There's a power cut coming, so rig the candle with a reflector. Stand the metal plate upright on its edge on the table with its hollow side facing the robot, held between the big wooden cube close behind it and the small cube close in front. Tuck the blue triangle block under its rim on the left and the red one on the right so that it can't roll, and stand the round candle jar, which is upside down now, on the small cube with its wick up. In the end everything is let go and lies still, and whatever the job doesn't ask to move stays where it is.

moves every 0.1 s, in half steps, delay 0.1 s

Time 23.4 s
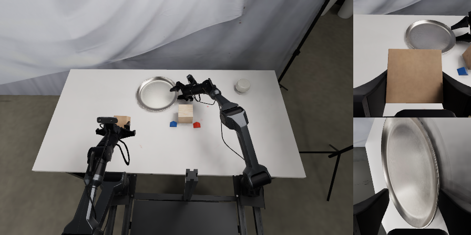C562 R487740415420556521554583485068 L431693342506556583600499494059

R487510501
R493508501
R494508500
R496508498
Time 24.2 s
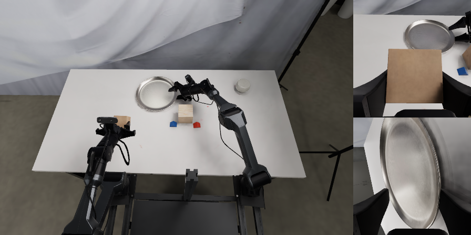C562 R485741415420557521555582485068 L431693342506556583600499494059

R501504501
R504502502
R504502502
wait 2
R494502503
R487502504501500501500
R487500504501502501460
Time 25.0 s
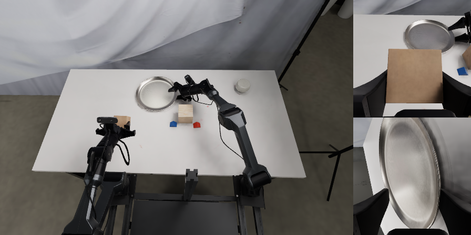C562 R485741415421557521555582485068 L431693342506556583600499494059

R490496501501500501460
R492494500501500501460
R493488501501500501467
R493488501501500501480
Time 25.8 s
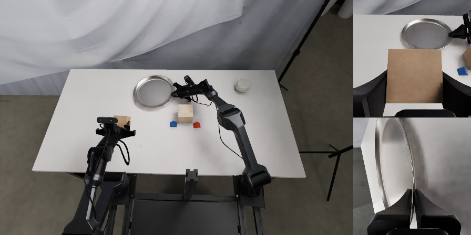C562 R484743415422558522556581485004 L431693342506556583600499494059

R493432501
R494402500504498502497
R500374500510496502496
R506354486523488495496
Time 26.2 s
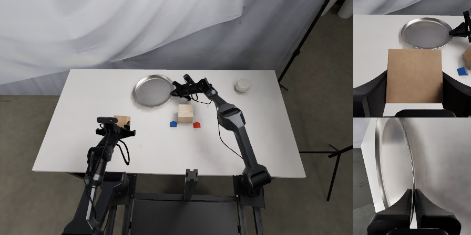C562 R484736415422559521557581485004 L431693342506556583600499494059

R512350475534484487496
R520360457545476478496
R526376443552468471497
R534392433556466467496
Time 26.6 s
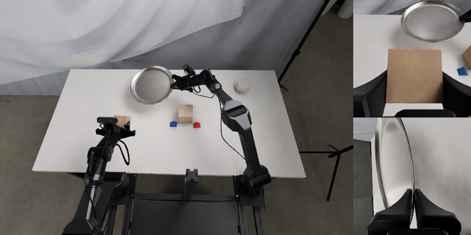C562 R485716410425561524564577504004 L431693342506556583600499494059

R539400431558464465497
R545406428559464464497
R551408428561466465496
R556416426559466467496
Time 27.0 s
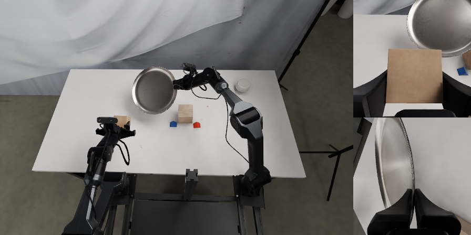C562 R492700395433569527572553545004 L431693342506556583600499494059

R559422423559466467496
R562430420559466467496
R564438419559466467496
R568448418558466465497
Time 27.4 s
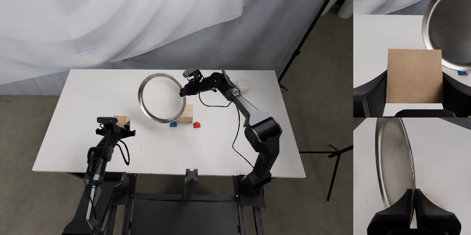C562 R502689380439572533565521573004 L431693342506556583600499494059

R571454418558466465496
R572464419556464464496
R574472421556464464496
R570492440552466465497
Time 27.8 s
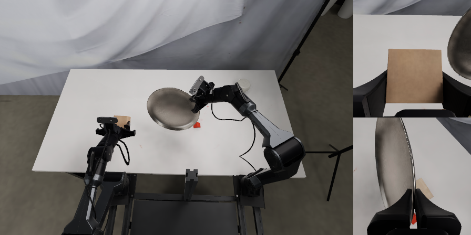C562 R512684365445574539549490587004 L431693342506556583600499494059

R567510460549470468496
R545522502535482479496
R527526535522494491496
R514512542513504499497
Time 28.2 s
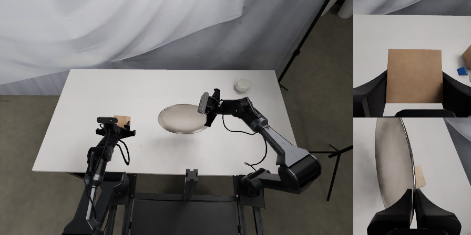C562 R520687357449574544527465590004 L431693342506556583600499494059

R507502534508506503497
R505496520505506506497
R507496516504506504497
R505496514504508504497
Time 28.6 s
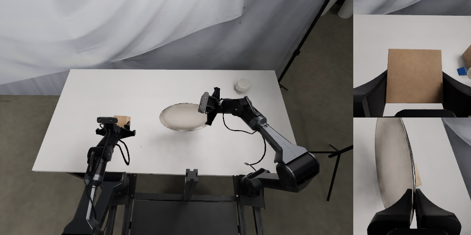C562 R521689360449573546526462589004 L431693342506556583600499494059

R507496516504508504497
R507496513503506503497
R505498509
hold
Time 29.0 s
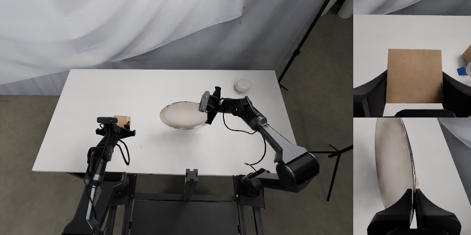C562 R522688362450571549529461587004 L431693342506556583600499494059

hold
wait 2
R498506515503500500497 L515504502496502496490
R496514531506498500497 L531510504490504490490
R497520532507498499497 L555516506482504484490
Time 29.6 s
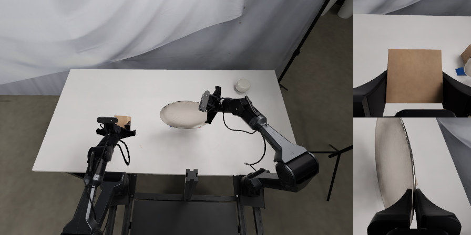C562 R522689363450571549530461587004 L433693342507556582600497494059

R499520528507498499497 L569522507475506479490
R499520517 L583528513471502481490
R500520508 L594530519468502483490
R500514503 L611540525466498490490
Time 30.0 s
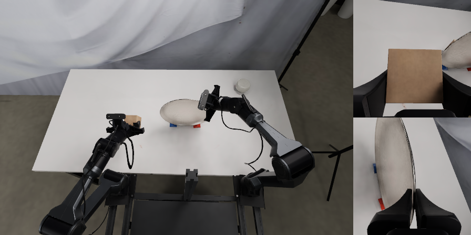C562 R521692368449569551530459586004 L447696344518567572598482492059

R500510500 L621548530468496497490
R503508500 L625560529472494505490
R503508500 L626568527476494509490
R501506499 L622580520481496515490
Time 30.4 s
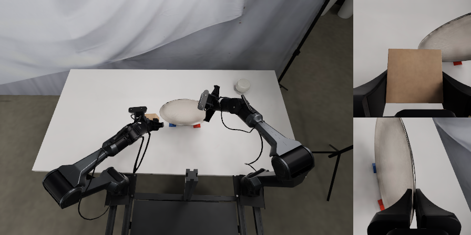C562 R521693368449569551530459586004 L466704348518577561598481496059

R501506499 L618586513485496516490
R501506499 L612596503488496519490
R501506499 L606602494491496519490
R501506499 L594604486496498520490
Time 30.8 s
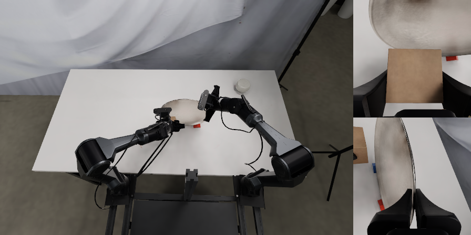C562 R521693368449569551530459586004 L490720350510584553599489499059

R501506499 L584604482499498520490
R501506499 L562584481501500516490
R501506499 L542566483502500514490
R501506499 L516538491502498511490
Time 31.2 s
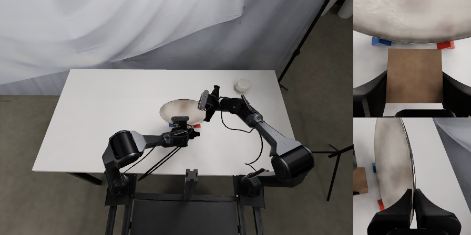C562 R521693368449569551530458586004 L504735347505586551600495498059

R501504499 L500518497503498509490
R501504499 L490508501503498509490
R501504499 L489506502503500509490
R501504499 L487506501503500509490
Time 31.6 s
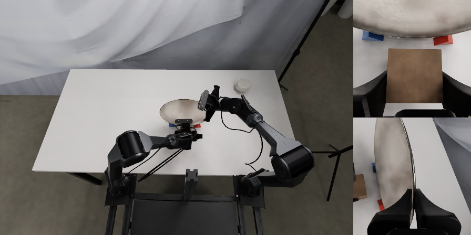C562 R521693368449569551530458586004 L505736347504586552600496499059

L487506501503500509490
L489504500503500506490
R501504499 L493504498
L496504498
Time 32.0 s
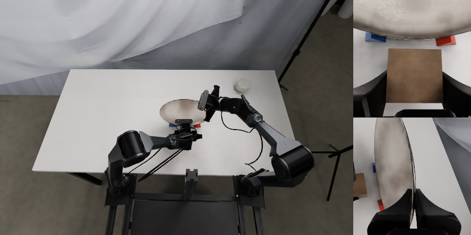C562 R521693368449569551530458586004 L505736347503585553600498499059

L494504497
L493504498
L496504498
hold
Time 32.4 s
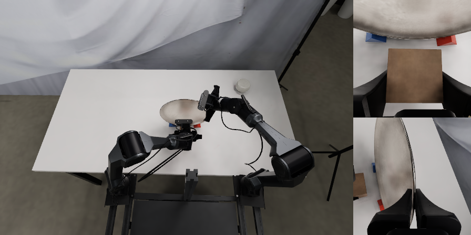C562 R521693368449569551530458586004 L504737347502585553600498498059

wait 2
L501512521
L501526543
L504526551
L509514554
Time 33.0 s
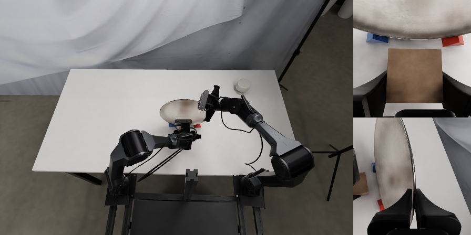C562 R521693368449569551530458586004 L502741350499585552600501500059

R500502500 L515500546502502493490
R500502503 L513500537500502494490
L512500524
L511500515
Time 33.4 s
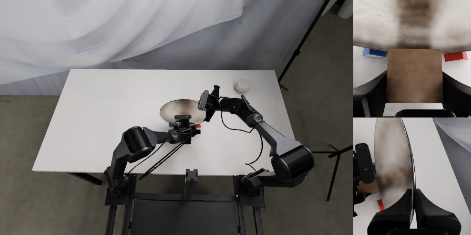C562 R521693368449569551530458586004 L503741356500585553600500500059

L511500509
L510500507
L510500507
L507500504
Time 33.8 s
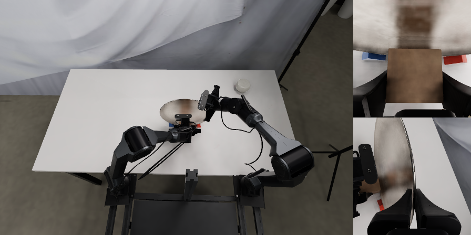C562 R521693368449569551530458586004 L503741357501585553600500499059

L506500503
L504500502
L504500502
hold
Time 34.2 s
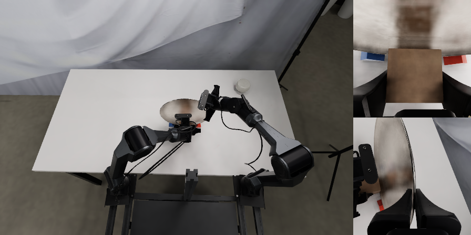C562 R521693369449569552530458586004 L504741357501585553600499499059

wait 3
L500500500500502500526
L501500499500502500526
L500500500500500500518
hold
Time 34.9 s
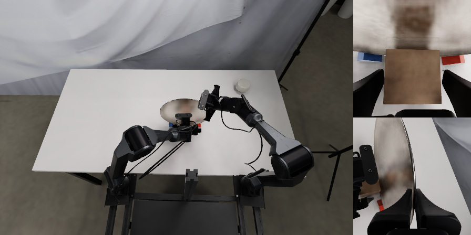C562 R521693369449569552530458586004 L505741357503585552600497498083

L496500498
L496500498
L496500498
R499500499500498500540 L495476486
R499500499500498500540 L497450473
R499496499499500501530 L497418462497492491500
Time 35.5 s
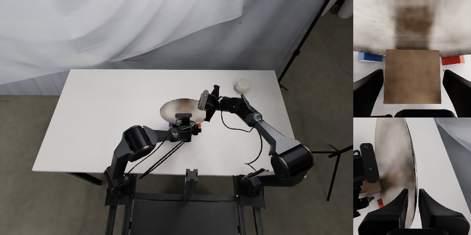C562 R521694368449570550528458586025 L504740357502585553600498499083

R500490503501504504510 L502398452491488481500
R500488503501504504500 L507388461482476460500
R500488503 L514384471474468445500
R513470491 L525374482473466433500
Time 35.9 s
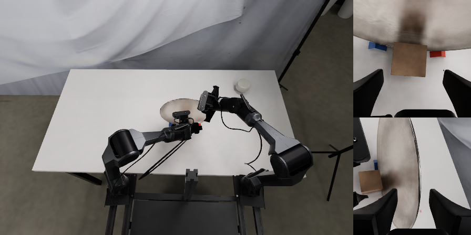C562 R521695368449571549527459587044 L505724351509587548598485508083

R526452478 L527368494473466427500
R555444492497514503500 L530358497474468423500
R573444511493528504500 L531350498475470420500
R584468561488548508500 L531338501480474417506
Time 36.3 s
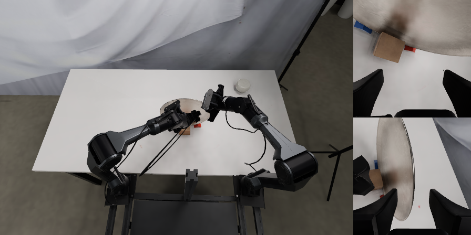C562 R527688366450570551532460586044 L508704350534586539582453533083

R586490598485560511500 L530328505483476414506
R590512621484566515500 L521322508487478416508
R592528628485568516500 L514318512489478418505
R597538625488568517500 L501322513493480422507
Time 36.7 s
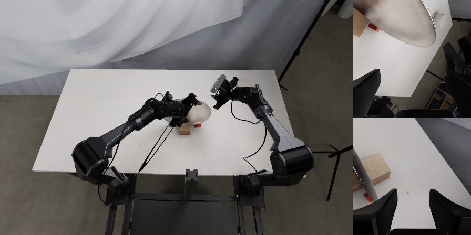C562 R541688381465573559561470573044 L512679351563568537548428551092

R599540624491566517500 L492326512494482426505
R603550614492564515514 L488356508499486441500
R604556608492562515514 L487384507502490452500
R607568597492560515519 L490426504504494472500
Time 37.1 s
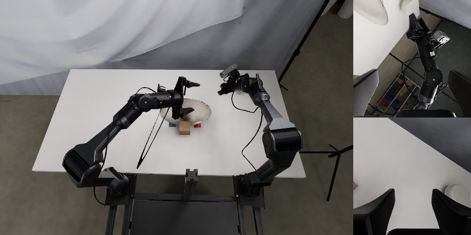C562 R559699402484577562589483543058 L512653352581541541511420558097

R607574592494558514513 L493456504505496485500
R607582580494556514518 L496474504504496493500
R609586573495554513513 L497480503504496493500
R607586562497552511517 L497480503504496493500
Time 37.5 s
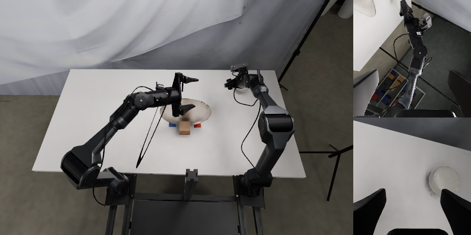C562 R574712413497580560598492516080 L511650353583538542507419559097

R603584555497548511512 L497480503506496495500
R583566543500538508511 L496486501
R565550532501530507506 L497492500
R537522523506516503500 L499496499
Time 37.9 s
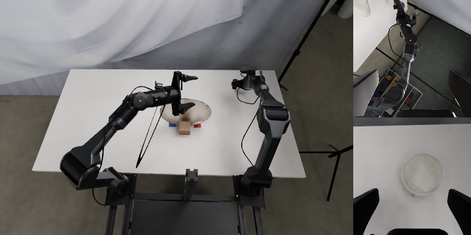C562 R590728420507583555599498490098 L511648353583535544504418557097

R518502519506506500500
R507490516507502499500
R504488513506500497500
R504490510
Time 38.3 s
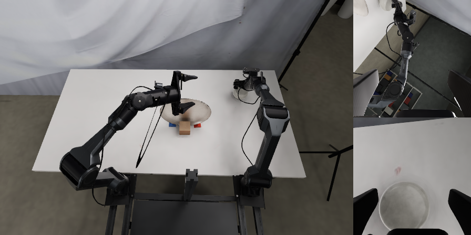C562 R593730421509583555599499484099 L511647353583534545504418556097

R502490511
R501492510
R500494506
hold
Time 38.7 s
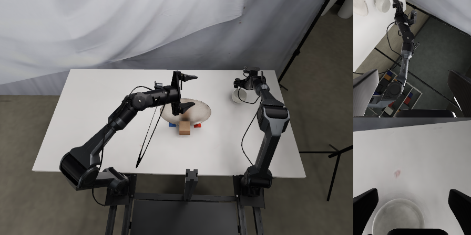C562 R593729422510582556599499485099 L511647353583534545504418556097

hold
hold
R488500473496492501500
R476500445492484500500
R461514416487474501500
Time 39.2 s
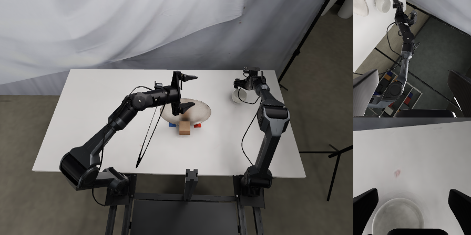C562 R593729420509583556599498487099 L511647353583534545504418557097

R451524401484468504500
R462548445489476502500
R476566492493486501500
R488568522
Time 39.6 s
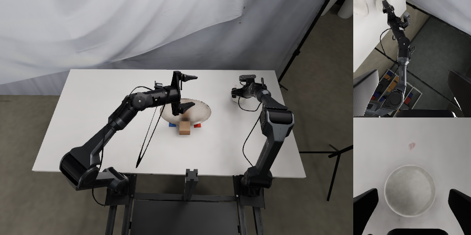C562 R587734409501586550600498501099 L511647353583535545504418557097

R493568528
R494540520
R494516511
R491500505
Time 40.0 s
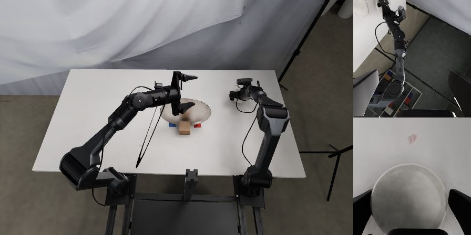C562 R587744412501587549600498502099 L511647353583535545504418557097

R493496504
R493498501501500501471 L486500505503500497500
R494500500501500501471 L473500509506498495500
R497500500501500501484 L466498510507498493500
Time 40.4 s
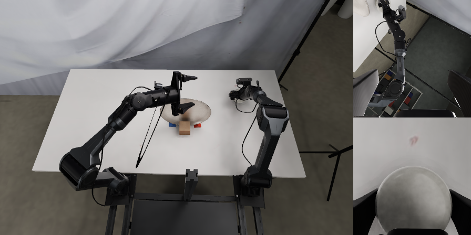C562 R587744412500587550600499502087 L510648353583534545504417556097

R499500499500500500484 L464494511510498493500
R499500499500500500484 L477494508507498496500
L490496501
R499470501503500500490
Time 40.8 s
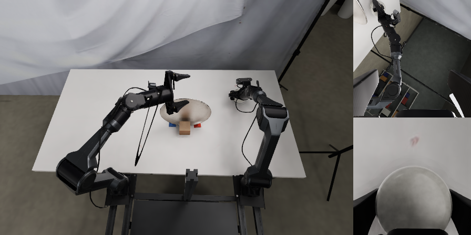C562 R586744413500587550600499502087 L504647355583530548500415553097

R497440503
R491406508511504500490
R485374516523508501490
R466342529547512503490
